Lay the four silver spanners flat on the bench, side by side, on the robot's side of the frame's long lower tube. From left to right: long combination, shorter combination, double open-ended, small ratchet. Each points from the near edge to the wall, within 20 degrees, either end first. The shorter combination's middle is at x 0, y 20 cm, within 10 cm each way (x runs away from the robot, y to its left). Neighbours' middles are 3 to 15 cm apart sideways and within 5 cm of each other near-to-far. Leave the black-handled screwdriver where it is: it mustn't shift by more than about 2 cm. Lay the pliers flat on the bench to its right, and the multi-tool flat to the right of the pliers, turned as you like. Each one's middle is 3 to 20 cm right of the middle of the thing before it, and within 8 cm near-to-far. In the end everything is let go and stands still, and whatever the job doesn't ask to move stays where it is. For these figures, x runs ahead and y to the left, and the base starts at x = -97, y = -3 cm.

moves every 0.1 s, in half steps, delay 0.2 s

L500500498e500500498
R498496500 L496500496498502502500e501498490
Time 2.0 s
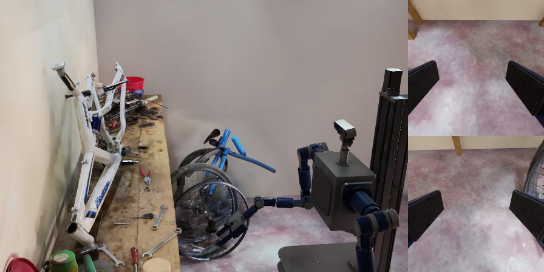C521 R523867793427568489487502599086e651815813 L541864599426567489486501599086e670814611 E500513

R498496500 L494498483494506503500e502496480
L491496473489508505500e503494470
L488494463485510506500e504492458
L487490452481514508500e505488450
L486486442479516508500e504484440
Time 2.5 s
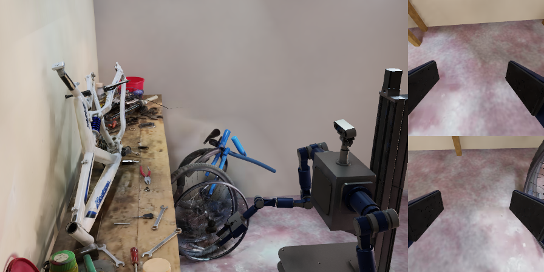C521 R523867793427568489487502599086e651815813 L540863593424564487490508599086e671813606 E500513

L485482436477516510500e503478434
L483478430473520509500e504472426
L484472426471524509500e503466420
L484462422469526511500e503458416
L484454420467528511500e501448414
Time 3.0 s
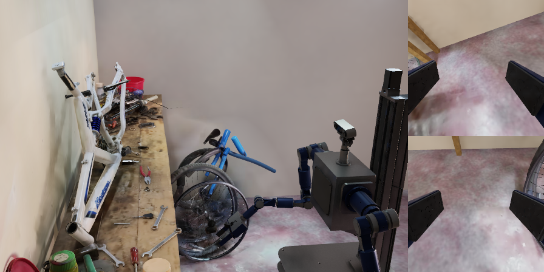C521 R523867793427568489487502599086e651815813 L535858576417554486504530595086e672807589 E500513

L486448420465530508500e497440411
L488438420463532508500e495430411
L490430423463532508500e495422417
L492422425461536506500e491410419
L495414431459538504500e488402424
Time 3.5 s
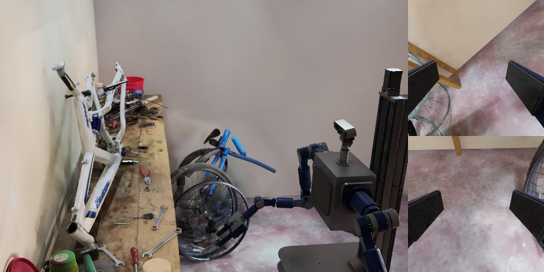C521 R523867793428568489487502599086e651815813 L531843554410543494524560576086e671791566 E500513

L499402436459540504500e486390428
L502394444464540502500e482384440
L505386450460540500500e479376450
L508380463460542498500e476372461
L513374473460544496500e471366473
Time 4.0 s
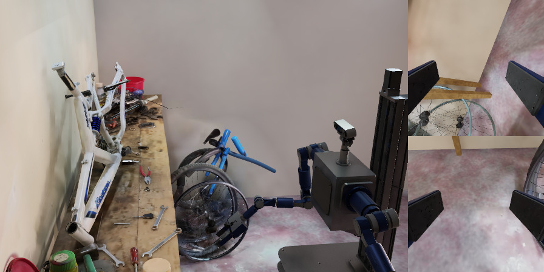C521 R523867793427568489487502599086e651815813 L531817537410541512543583535086e667763548 E500513

L516368484460542494500e469364485
L518364498463542492500e468364499
L523360510463544490500e464360512
L526364523463542488500e463366524
L531364533463542488500e464372536
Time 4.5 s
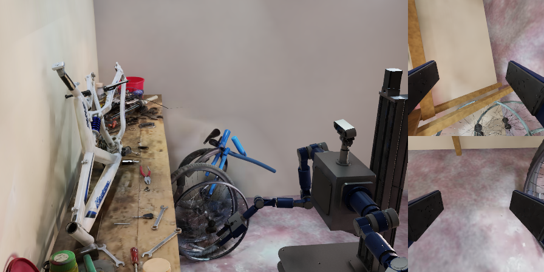C521 R523867793427568489487502599086e651815813 L535782533421554529551584484086e660728544 E500513

L533362548465540486500e465376549
L536368558465538484500e463384560
L537376564468538482500e463396568
L540384575470536481500e462406574
L545392587470534481500e467412581
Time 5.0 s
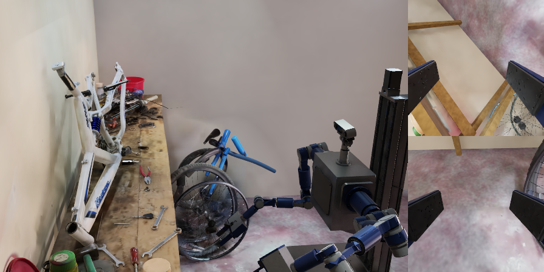C521 R523867793428568489487502599086e651815813 L544747544442574534546564439086e650696555 E500513

L547398589470532481500e473422586
L547406591472530479500e470432589
L548418596474528479500e470442589
L550428596476524479500e477452588
L551436592476522479500e479460586
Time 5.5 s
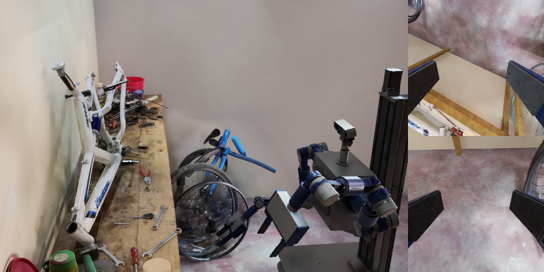C521 R523867793428568489487502599086e651815813 L556719567467591525533536413086e641675577 E500513

L547444589478522480500e479468582
L545454585482518482500e482476578
L542462577484514484500e491480569
L541468571486514484500e489486563
L536474562487512487500e490492555
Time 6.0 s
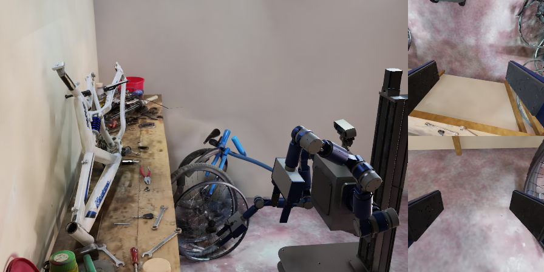C521 R523867793428568489487502599086e651815813 L568705591488599510520512403086e636666599 E500513

L529482551489510489500e493494546
L524486541491508491500e494496536
L517490530495504493500e497498524
L510494517e499498514
L505498507e502498504
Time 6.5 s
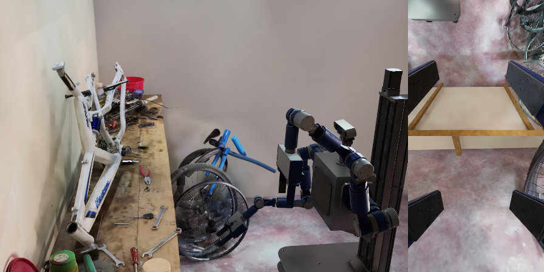C521 R523867793428568489487502599086e651815813 L576699604498600500512500401086e634664611 E500513

hold
hold
hold
hold
R500490502500500500460 L500488500500500500460
R500478500500500500460 L500476500500500500460
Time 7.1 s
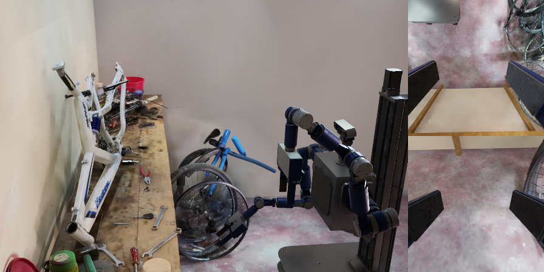C521 R523867793428568489487502599086e651815813 L577699606500600499511500401086e633664613 E500513

R500474500500500500462 L500474500500502498467
R500474500500500500475 L500474500500502498480
R500474500500500500490 L500478502500500498492
R500472500 L500470502e511460507
R500472500 L500470500e513458509
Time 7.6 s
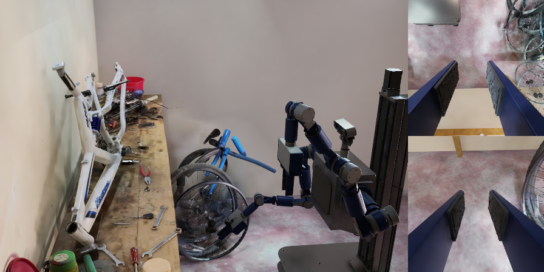C521 R523861793428568489487502599029e651813813 L577693606500600500510500401034e623669612 E500513

R500478500 L500476500
R500478500 L500476500
R498474500 L500474500
R500470500 L500468500e509460509
R500470500 L500470502e511460511
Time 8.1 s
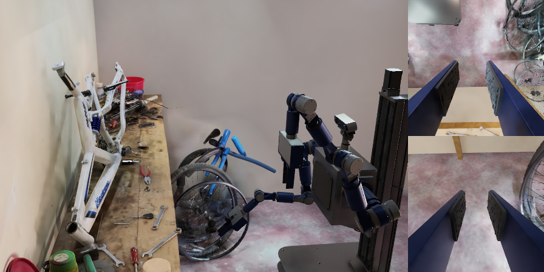C521 R523856793428568489487502599027e651807813 L577686606500600500511500401033e623662613 E500513

R500472500 L502468502
R500472500 L502468500
R500472500 L500468500
R500478500 L500478500
R500478502 L500478500
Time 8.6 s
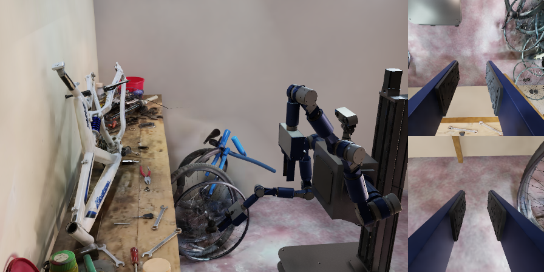C521 R523848793427568489487502599027e651800813 L577679606500600500511500401033e624654614 E500513

R500476500 L500474500
R500470500 L500468500
R500470500 L500468500
R500470500 L500470500
R500472500 L500470500e503466512
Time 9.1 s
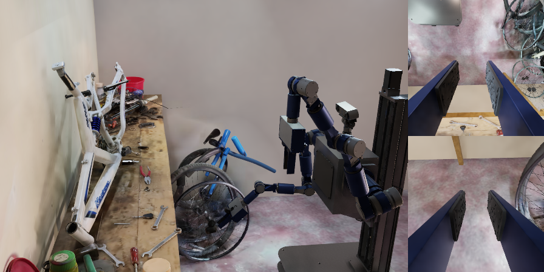C521 R523842793427568489487502599027e651793813 L577672606500600499511499401033e623648614 E500513

R500472500 L500470500e503464512
R500478500 L500474502
R500478500 L500476502
R500474500 L500472500e492480501
R500472500 L502470500e494476501
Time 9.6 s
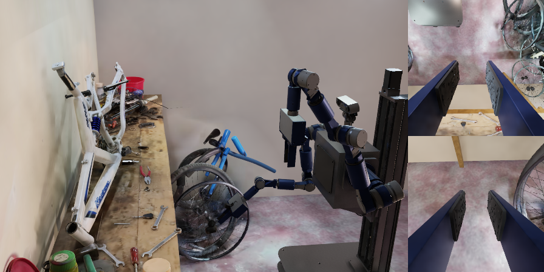C521 R523836793427568489487502599027e651786813 L577666606500600500511500401033e623641615 E500513

R500472500 L502470502
R500470500 L500468500
R500470500 L500468500
R500472500 L500470500
R500480500 L500478500
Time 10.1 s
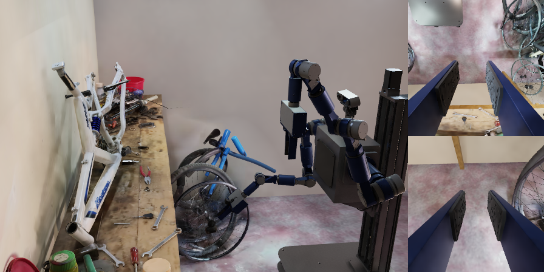C521 R523829793427568489487502599027e651779813 L577658606500600500511500401033e622634616 E500513

R500478500 L500476500
R500474500 L500472500
R500470500 L500468500
R500470500 L500470500
R498470500 L500470500
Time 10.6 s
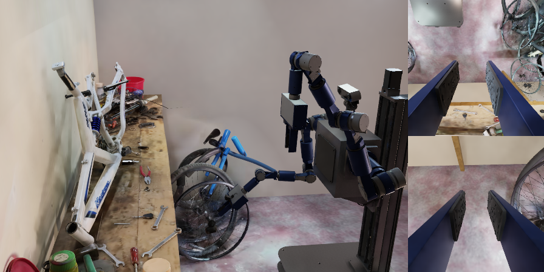C521 R523823793427568489487502599027e651773813 L577652606500600500511500401033e622628616 E500513

R500472500 L500470500
R500472500 L500468500
R500478500 L500476500
R500490500 L500488500
hold
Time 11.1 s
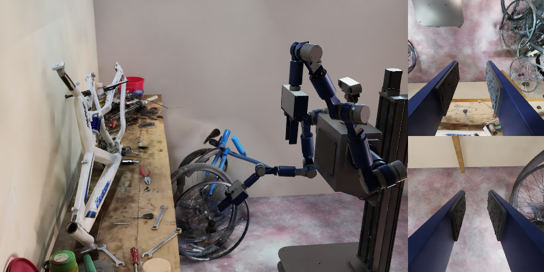C521 R523816793427568489487502599027e651766813 L577644606500600500511500401033e622621615 E500513

hold
hold
hold
hold
R500498504e500498504
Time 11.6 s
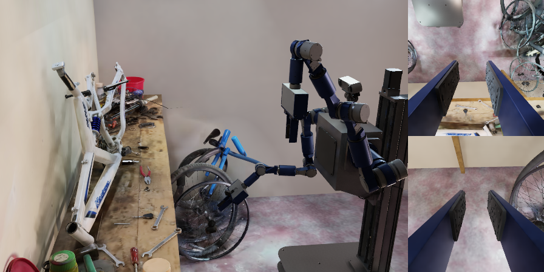C521 R523816793427568489487502599027e651765813 L577644606500600499510500401033e622620615 E500513

R499496514e497498514
R495492528498502498500e493496529
R494488542496504498500e489492543
R490482553e488488557
R487474565496502498500e482482571
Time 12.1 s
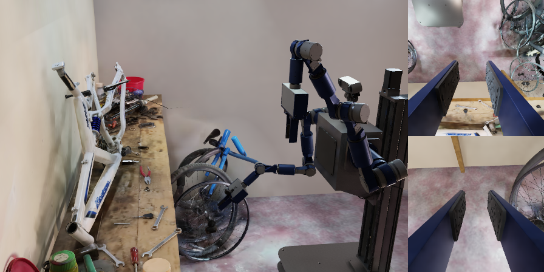C521 R523815796428569489488504599027e650764817 L577644606500600500510500401033e622620615 E500513

R486466573494504497500e478476578
R484454579494504497500e475466588
R481442580494504495500e470456595
R479426582494504495500e467444599
R479414580494502497500e467432601
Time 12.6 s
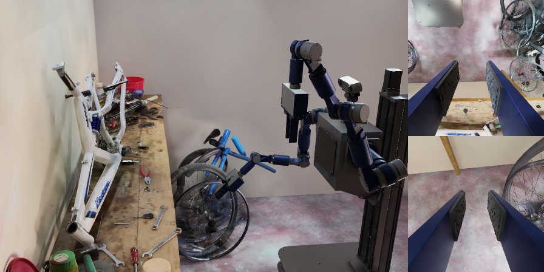C521 R519806814430570488491509599027e645758837 L577644606500600500510500401033e622620615 E500513

R482402573494502497500e467420601
R483388565494500495500e463406597
R486376553495498493500e460394590
R492368539497498494500e461382582
R499362524497496492500e464370573
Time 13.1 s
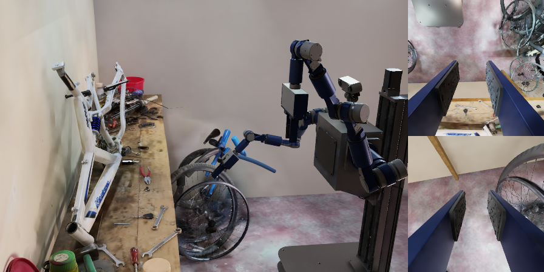C521 R514781833432572484494516599027e635738863 L577644606500600500510500401033e622620615 E500513

R507360511499496492500e465362561
R515358496499496490500e469356547
R524364478501494488500e471352531
R534368465503492486500e474348517
R546386451506490483500e476350499
